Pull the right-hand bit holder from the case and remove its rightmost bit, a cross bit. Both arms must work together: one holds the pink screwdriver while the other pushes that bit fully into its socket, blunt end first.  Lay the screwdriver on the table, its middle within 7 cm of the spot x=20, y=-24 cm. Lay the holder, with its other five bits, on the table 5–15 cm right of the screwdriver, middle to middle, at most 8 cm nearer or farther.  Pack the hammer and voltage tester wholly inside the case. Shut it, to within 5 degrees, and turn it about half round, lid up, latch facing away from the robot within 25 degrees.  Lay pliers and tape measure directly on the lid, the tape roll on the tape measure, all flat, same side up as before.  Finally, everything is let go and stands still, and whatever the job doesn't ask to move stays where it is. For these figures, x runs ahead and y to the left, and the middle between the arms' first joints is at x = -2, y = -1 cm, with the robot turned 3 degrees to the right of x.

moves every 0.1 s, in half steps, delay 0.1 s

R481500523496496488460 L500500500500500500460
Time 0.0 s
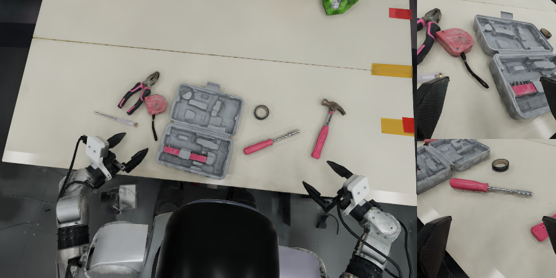C578 R562671266441539571580512559082e560644199 L449672287561536570579467449081e431647212

R461500545491494477460 L500500500500500500460
R456500546491492477464 L500500500500500500460
R449502543489490475483 L500500500500500500465
R443504544488490473494 L500500500500500500478
R446504537489490475500 L500500500500500500492
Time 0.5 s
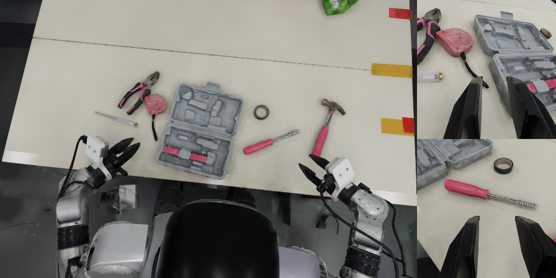C578 R554670275445552566578503563032e563643203 L449672287561536570579467449017e431647212

R442508532487490475500
R435508531487488474500
R443508524487490475500
R440514518485490476500
R434516519483488474500
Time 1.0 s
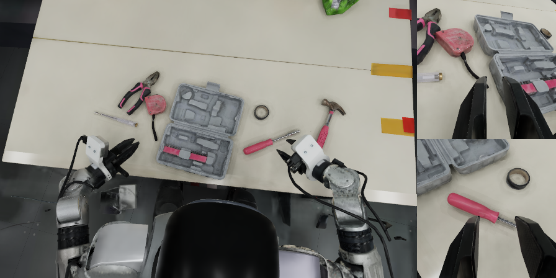C578 R541670283451566557572494569031e567642215 L449672287561536570579467449012e431647212

R441514514485488476500
R440520506483490476500
R432520505481488474500
R440516506483488476500
R445522497481488474500
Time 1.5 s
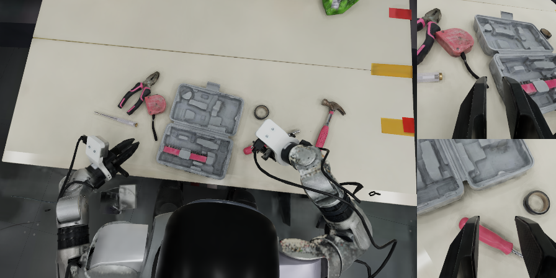C578 R525671289458578546563488577031e565643235 L449672287561536570579467449012e431647212

R439522498481488474500
R446516501485488476500
R445522493481486476500
R432522491479484477500
R438516490479486480500
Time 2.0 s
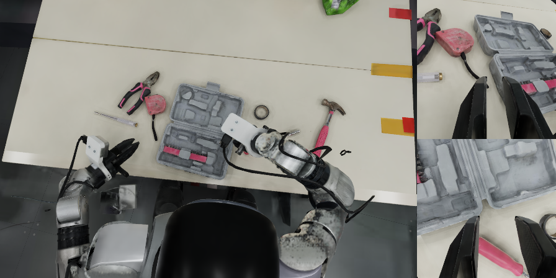C578 R512674290469589534552486584031e556638254 L449672287561536570579467449012e431647212

R442518485479486478500
R438516488481486478500
R442512489483486480500
R450512488483488480500
R448510487485488480500
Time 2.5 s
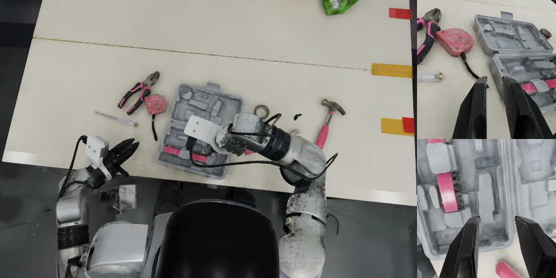C578 R497677287480596518539491592031e540631267 L449672287561536570579467449012e431647212

R446508485486486482500
R473506493492494487500e457462514
R482504500497496490500e469462510
R479504491495494493500
R474504487493492493500
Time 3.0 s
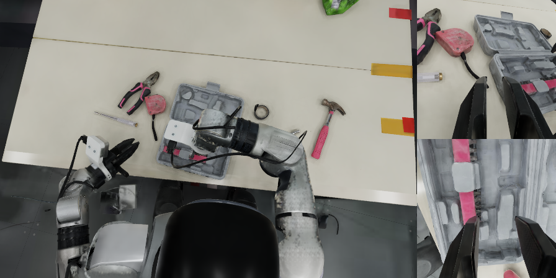C578 R488679284489599508531496595031e528625270 L449672287561536570579467449012e431647212

R479500491495494493500
R484498498499496494500
R486498502501496494500e474468501
R486496502499496494500e474464501
R486498498
